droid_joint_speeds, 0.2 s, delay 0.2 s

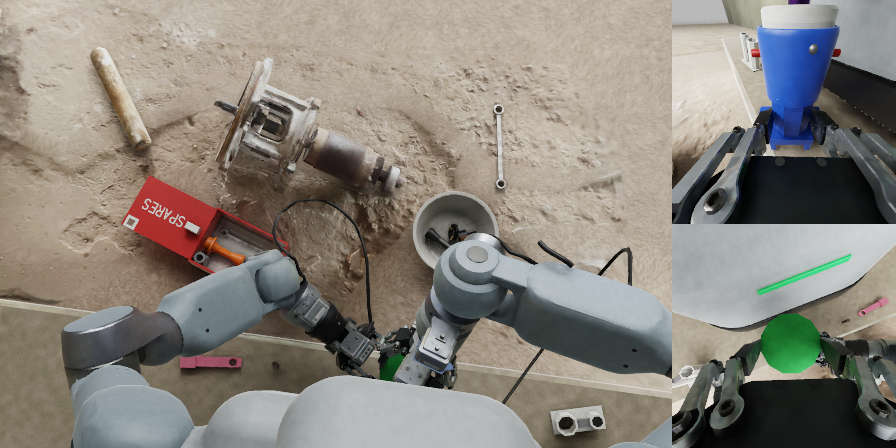R joints -16 47 -59 117 -15 -2 -78, 129 -60 324, -43 16 -89, 35 94 0, 80. L joints 47 -66 40 -55 -9 -39 57, 129 -64 159, -45 -82 -35, -88 48 0, 44. Camera 100 44 1551, 21 3 -98, 14 -99 0

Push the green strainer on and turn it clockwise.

[0.01, 0.00, 0.00, 0.00, 0.01, 0.00, 0.01, 0.62, 0.00, 0.00, 0.00, 0.00, 0.00, 0.00, 0.00, 1.00]
